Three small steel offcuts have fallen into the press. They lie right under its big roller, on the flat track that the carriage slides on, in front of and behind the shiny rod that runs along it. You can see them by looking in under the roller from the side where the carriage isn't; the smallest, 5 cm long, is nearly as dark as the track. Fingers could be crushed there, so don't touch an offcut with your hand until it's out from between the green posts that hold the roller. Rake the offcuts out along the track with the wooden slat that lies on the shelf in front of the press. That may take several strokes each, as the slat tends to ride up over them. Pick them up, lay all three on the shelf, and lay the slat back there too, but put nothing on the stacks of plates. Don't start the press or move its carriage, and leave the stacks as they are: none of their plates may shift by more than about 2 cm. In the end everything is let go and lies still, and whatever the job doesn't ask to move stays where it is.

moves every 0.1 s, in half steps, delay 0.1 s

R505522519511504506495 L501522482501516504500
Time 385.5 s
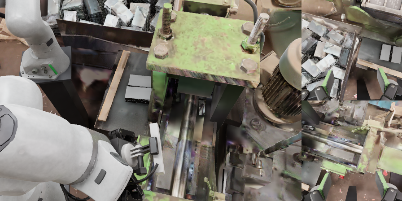C561 R502646285550586509514502401088e351606276 L475650460547588506513499401087e329606425

R508544536524508514495 L503544462503532509500
R513562553535512520489 L506564444504546511500
R520570562539514523493 L507572434502552513500
R525572567541514523488 L512574433502556513500
R527572568543514524494 L513572435502556511500
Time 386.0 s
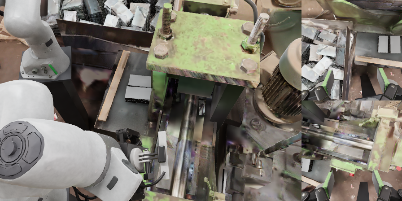C561 R502656293541589521507520402077e356601274 L474660451541591498489502401087e330605431

R527572568543514524488 L515572438504556511500
R525570567543516524494 L515572440504556511500
R525568567543516524488 L515572440504556511500
R523568567541516523494 L514572442504556511500
R523568567541516523488 L514574444506554511500
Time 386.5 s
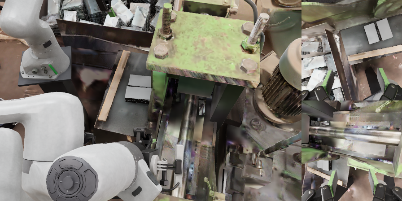C561 R505670305531586542495545411059e368593269 L475674439531594487456502410087e336599442

R523570565541516523494 L512574445507554509500
R518548546528512517494 L509576451508554510500
R514528527515506509500 L504576454508556510500
R510508512506502503500 L501576460511556508500
R509494506 L498576463513556506500
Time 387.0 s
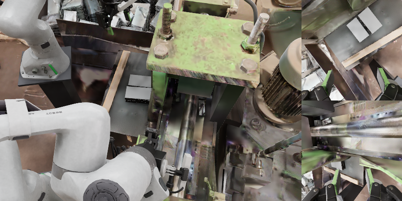C561 R507680312524581553483557420053e380588264 L475687428519597482428501430087e348591449

R509488506 L494578466513556504493
R509488506 L491578470515556505493
R507490505 L486580473515556505490
R505494505 L484580475516556503500
R502498502 L484580477516556503494
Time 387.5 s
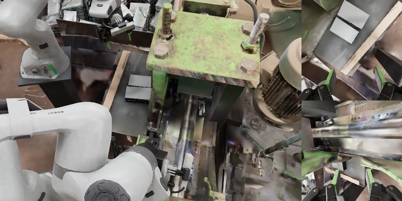C561 R508678313525581554482558421053e380588264 L472701422509599485409502459078e360586451

L482580477516556503500
Re500496510 L481580479514556502494
Re500496512 L481580479514556502500
L483576481514552502494
R501504496 L487568482514546502500
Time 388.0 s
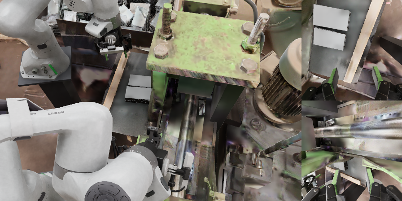C561 R508678313526580555484560421053e380588264 L467715417503600492400502491071e373582450

R499504496 L490558486512540502500
R499504496 L495540491508528499500
R498504498 L497532493506524499500
L497526493506522499500
L497524493504522499500
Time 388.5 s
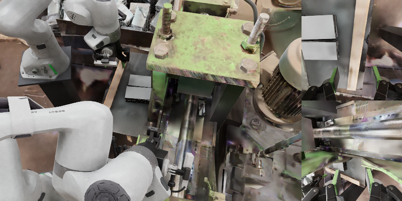C561 R508678313526580554483558421053e380587265 L465723415500600497400500509068e383580446

L497522493504520499500
L497522493504520499500
L497524493504520499500
L497524493504518499500
L497520493504516499500
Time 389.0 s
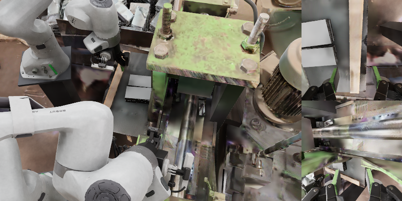C561 R508679313526580554483558421053e381587265 L464727413499600498402500518068e387579444

L499514496504512499500
L500510498502510498500
L502504498503508496500
L504502499501506496500
L504502499501506496500
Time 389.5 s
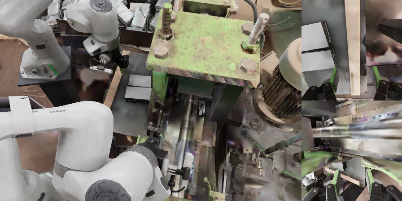C561 R508679313525580554483558421053e381587265 L464728413499600500402499521068e389579443

hold
L498504500
L498504500
hold
hold
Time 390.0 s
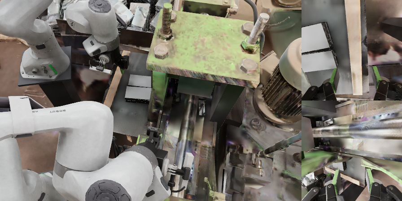C561 R508679313525580554483558421053e381587265 L464729413500600500403500523068e390579442

hold
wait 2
R495474483512492502500 L500528500
R492450466522482504500 L498558500
R494448464520484501500 L498560502
R496438455524482502500 L495570503503498505494
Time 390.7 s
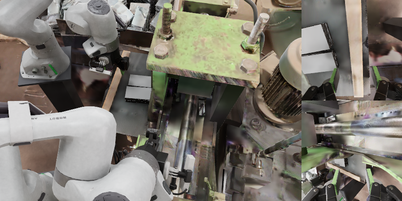C561 R507674310520577561487564424053e381588264 L464733412502600499403502524068e395579439

R490434454526478502500 L499572504501496504494
R490448466520482503500 L504554501501496504494
R493444460522480504500 L508554501
R493442460522478504500 L512554502
R497458469517480505500 L514542502
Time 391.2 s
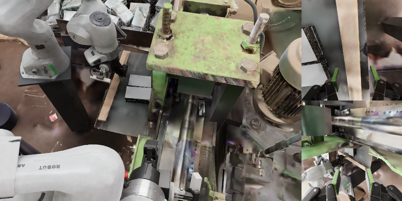C561 R504661302511565575496576435053e382589259 L462744413500600500403500524063e408581431

R501462462517478507500 L510530502
R497464457519474507500 L508516499
R495466448523468510500 L511504498
R496470442525468508500 L509498497
R504486456515476509500 L509496497
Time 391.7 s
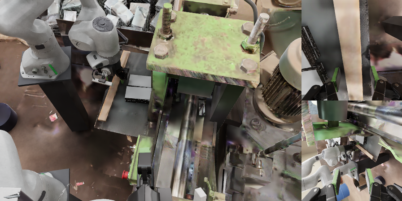C561 R499650293495550586505587450053e388588255 L463748413500600501403500524063e414583426

R505494462511478508500 L505496497
R502498468509478508500
R497496469509478508500
R504502476505484507500
R506504479503486507500
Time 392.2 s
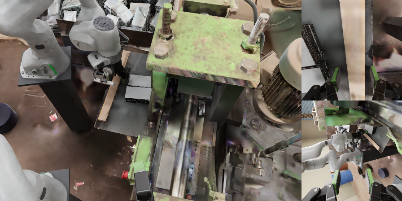C561 R497647285483540590510592461053e399586253 L464747413500600501403500523063e414583426

R503506482503488507500
R503506484501488506500
R503506484501490506500
R503506484501490506500
R502506486501490506500
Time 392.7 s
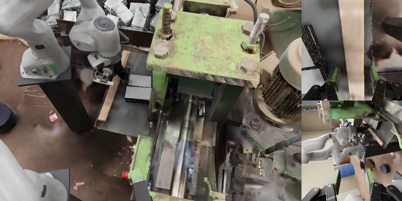C561 R496645282476535591512594467053e406585253 L464747413500600501403499523063e414583425

R502508486501490506500
R506510491497494506500
R507512497495496505500
R508512501493498505500
R506512503493498505500
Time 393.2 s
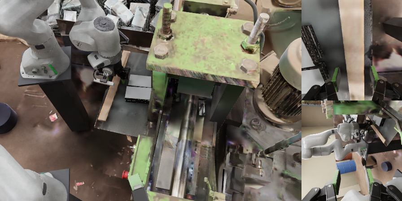C561 R495644280472532591512595471053e410585253 L464747413500600501403499523063e414583425

R506514501493500505500
R506514501493500505500
R506514501493500505500
R506510501495500503500
R504506501
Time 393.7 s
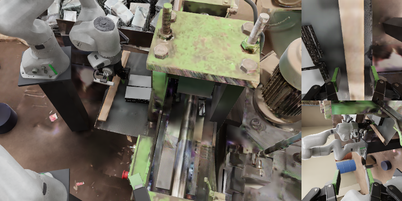C561 R496645280471533590511594469053e412585255 L464747413500600501403499523063e414583425

hold
hold
hold
hold
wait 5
L498500502500500500460
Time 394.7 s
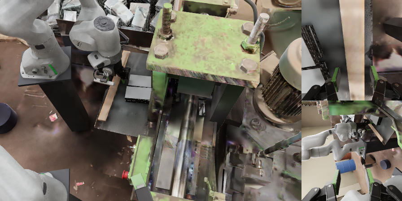C561 R497646280471534589510594467053e413584256 L464747413500600501403500523063e414583426

L498500502500500500460
L498500502500500500460
L498500500500500500460
L498500500500500500464
L498500500500500500464
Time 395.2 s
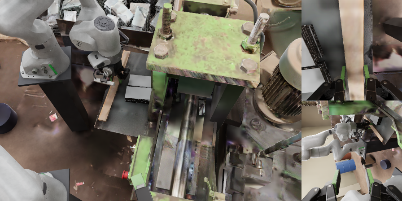C561 R497646280471534589510594467053e413584256 L464747413500600501403500522035e414583426

L498500500500500500464
hold
hold
hold
hold
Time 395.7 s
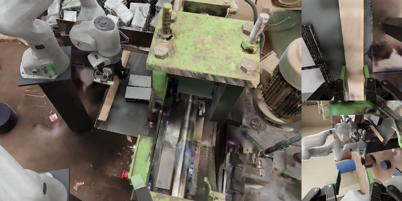C561 R496645280471534590511594468053e412584255 L464747413500600501403500522035e412583427

L498456500
R498504502 L498410500
R498504502 L503368496
R498504502 L508338489495496495490
L513328470491492492490
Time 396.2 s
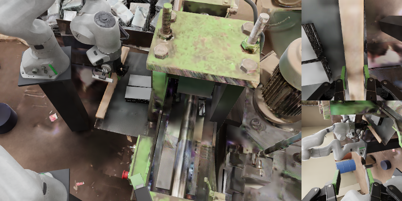C561 R496645280471533590511594469053e412584255 L463735413496600502403495524035e400581437

L517334460490488490490
L523352439490484490490
L530370420491480492490
L537390395489476496490
L542404377488474498490
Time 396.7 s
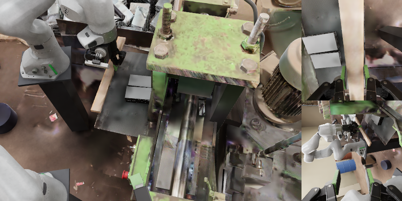C561 R496646280471533590511594469053e412584255 L463709401500600493401501516035e376582455

L545414370490472498490
L547420368490472498490
L549422368490470500490
L553426367490470500490
L556430366489470502490
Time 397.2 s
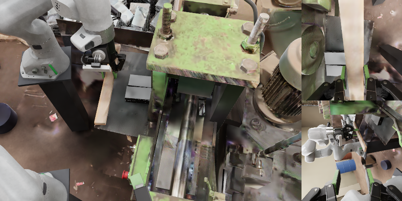C561 R496646280471533590511594468053e412584255 L467692379503598482400503501035e376582455

L556432362489470502490
L555434357491472503490
L556436353491472503490
L556436351489472502490
L555436349489470502490
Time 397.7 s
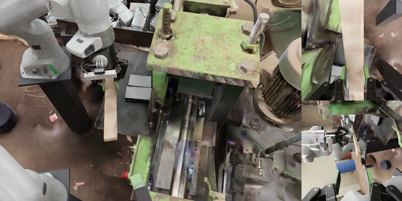C561 R496646280471534590511594468053e412584255 L472677356507596473401503484035e381580449

L555436347487470502490
L555436345487470502490
L547460380491478503490
L541484418495486503490
L533506449499492504490
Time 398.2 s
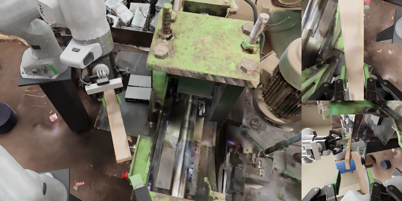C561 R496646280471534590511594468053e412584255 L476665337511594467404501471035e386579441

L529512464499494504490
L526510470500494502490
L525508472500494502490
L523508474
L520512479
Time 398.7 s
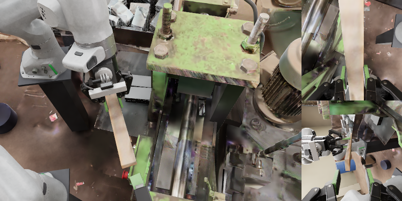C561 R496646280471534590511594468053e412584255 L478665334511594467405500469035e389579438

L513514486
L507510493
L502504500
L499498504
L497494506
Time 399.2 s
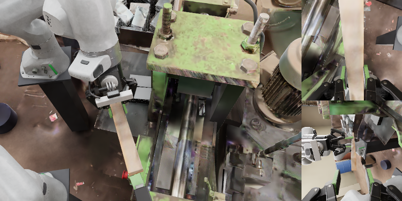C561 R496646280471534590511594468053e412584255 L480668332510594468405500469035e391579435

L495494505
L493494505
L493494505
L493494507
L495496507
L495496507
L495500507
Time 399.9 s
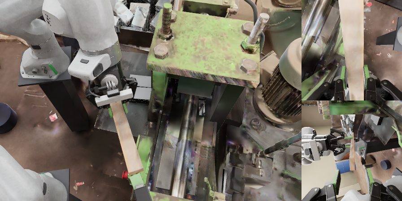C561 R496646280471534590511594468053e412584255 L480666331511594468405500469035e391579435

L495502507
L495504507
L497504506
hold
hold
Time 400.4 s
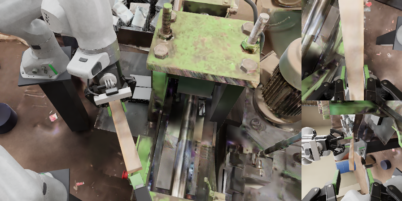C561 R496646280471534590511594468053e412584255 L479667332511594468405500468035e390579436

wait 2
R495508528
R489516551
R483520564498498500500
R483516550
R483514540502502500487
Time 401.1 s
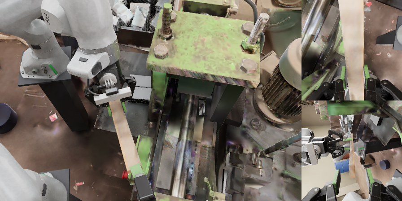C561 R495648288470536588512593466053e409584255 L479667332511594468405500468035e390579436

R484514532502502502487
R483516529504504503487
R483516528
R486514524
R488512520
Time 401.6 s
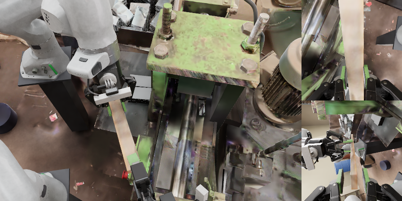C561 R493650294470536589511593466040e405585254 L479667332511594468405500468035e390579436

R489512518
R491512519
R491514519
R492512513
R495510507
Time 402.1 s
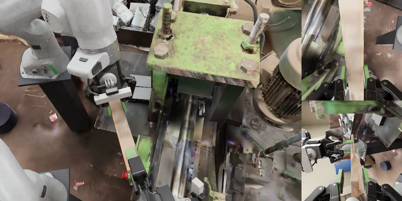C561 R492651297470536589512593466040e403585254 L479667333511594468405500468035e390579436

R495508503
R498506502
R498506502
R498506502
R498506502
R500504502
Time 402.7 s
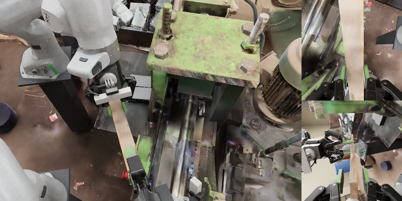C561 R491652297470535589511594467040e402585253 L480667332511594468405500468035e390579436

hold
R504498503
R506498503
R504498501
hold
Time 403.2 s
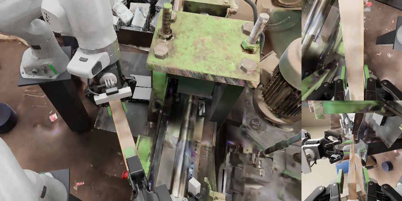C561 R491652297471534589510594467040e402585254 L480667332511594468405500469035e390579436

hold
hold
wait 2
R502502498498498500461
R502502498498498500461
R502502498498498500461
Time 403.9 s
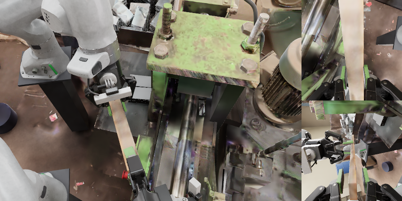C561 R491651298471534589510594468024e402585254 L480667332511594468405500469035e390579436

R502502498498498500476
R502502498498498500487
R502502498498498500487
R502502498498498500488
hold
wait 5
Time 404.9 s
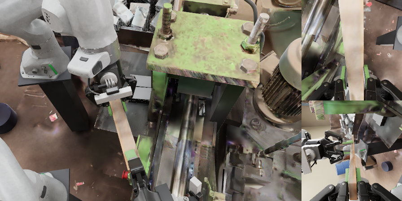C561 R491651298471534589510594467013e403585254 L480667333511594468405500468035e390579436

R498502498 L496502497
L496502497
L496502497
L498502498
L498502498
L498502498
L498502498
L498502498
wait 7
L500500498500500500527
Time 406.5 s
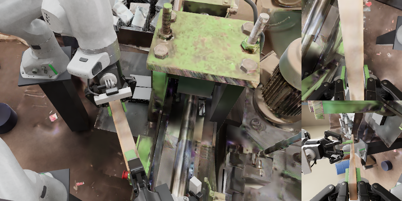C561 R491652297470535589510594467013e403585254 L480667332511594468405500469035e390579436

L500500500500500500527
L500500500500500500527
L500500500500500500521
R499498504 L503500505500498500508
R499496504 L507500505
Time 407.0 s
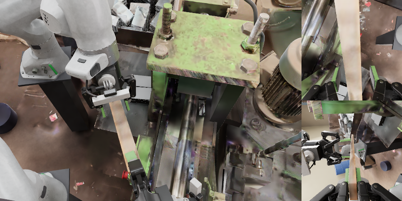C561 R492652297470536589511593466013e403585254 L479667332510594468405500470062e390579436

R499496504 L507500505
R499496504 L507500505
R499496504 L505500505
R499496504 L505500505
R499496504 L504500503
R499496504
R499496504 L496472510500500500506
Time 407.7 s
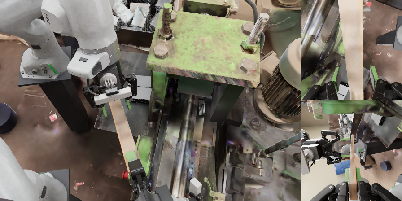C561 R492652297470536589511593466013e403585254 L480667332511594468405500469062e390579436

R499496504 L493444519500500500506
R499496504 L490432523500500500506
R500496502 L486416532500500500507
R500496502 L483408540500500498507
R500496502 L483416540500500498506
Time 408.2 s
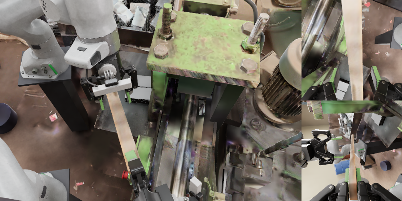C561 R491652297470536589511593466013e403585254 L479656334509594468405498469073e388579438

R490492474502512500490 L489444531
R481490446500522500490 L492472523
R473488424500530500490 L495492515
R462484412498536500490 L498502512
R453482411496536497490 L498502512
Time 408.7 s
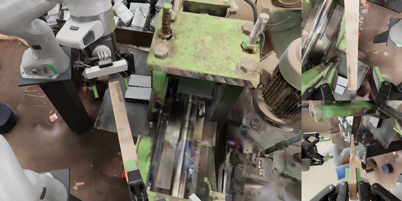C561 R491652288480535592506594465013e398586255 L478649337509594467405498469074e385579441

R451482420494534497490 L498502512
R465484421492536497490 L498502512
R479488421489540496490 L498502510
R490494439488534498490 L497500508
R523502459486528498490 L495500505
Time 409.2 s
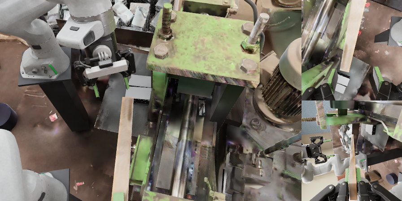C561 R486649270503536593498593464013e384589255 L478649338510594468405499469074e385579442

R553508477484526499490 L493498505
R567512487484522501490 L495498503
R578514505483518503490
R588516517487514504490
R593520524487512504490
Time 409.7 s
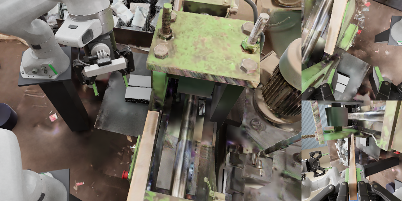C561 R497650267515543589494590458013e383590256 L477649339510594468405500469074e384579443

R580530544489510504490 L501502496
R565538560489506504490 L501500496
R547542567491506503490 L501500496
R535540577493504503490 L503500496
R528534584496504501490 L503500496
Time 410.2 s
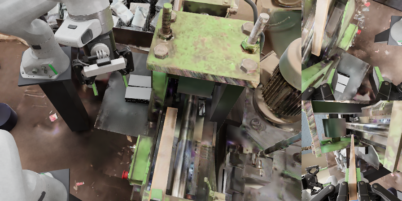C561 R508655278517546587491589455013e389587256 L477649339510594468405500469074e384579443

R521526577 L503500496
R521522579 L503500496
R522520583 L503500496
R520514572 L503500496
R520514574 L505500497
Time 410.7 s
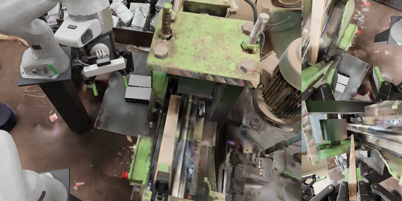C561 R512659294516547587491589454013e391586257 L477649339510594468405500469074e384579443

R518512570 L504500499
R517512566
R514512557
R512512547
R510510536
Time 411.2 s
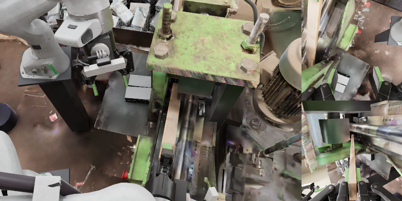C561 R514660306516546587491589454013e393586257 L477649339510594468405500469074e384579443

R511510528496506499490
R509508520496506499490
R508506512
R505506505
R506510501
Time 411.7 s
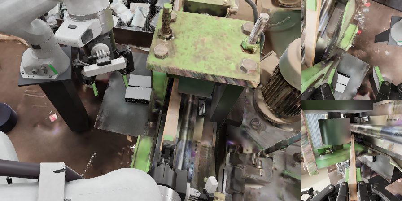C561 R515661310516547587491589454013e393585257 L477649339510594468405500469074e384579443

R506516501
R506522501496504499490
R506526501494502499490
R506524499494502499490
R509522497482502501490
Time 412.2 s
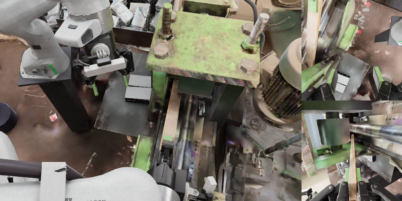C561 R515663311516547587490588454013e393585258 L477649339510594468405500469074e384579443

R509518495471502503490
R507516495471502503490
R505512493477502502490
R502514486482502501490
R501518482486502500490
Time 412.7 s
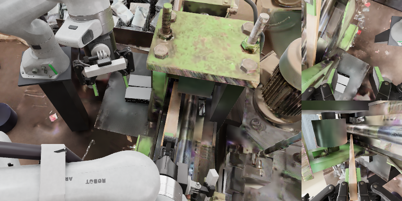C561 R516663313516553583488585448013e393585259 L478649338510594468405500469074e384579443

R501518480486502500490
R501518480486502500490
R501518482488502500490
R500516486490502500490
R500516488492502501490
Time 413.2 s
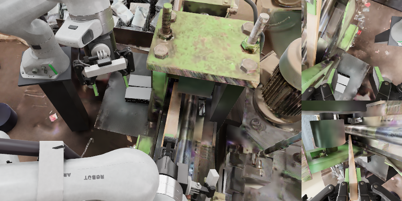C561 R516663312516555582488583446014e393585260 L478649338510594468405500469074e384579442

R500516490492502501490
R499512492
R499510496
R498508500
R498506500
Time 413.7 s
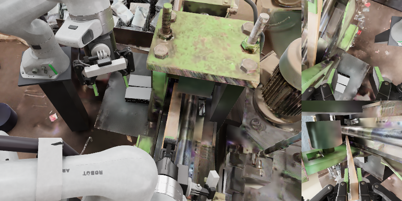C561 R516665310517558580488581443017e393585260 L478649338510594468405500469074e384579442

R500504502
hold
hold
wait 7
R496470510490500500490
R495438515479502502490
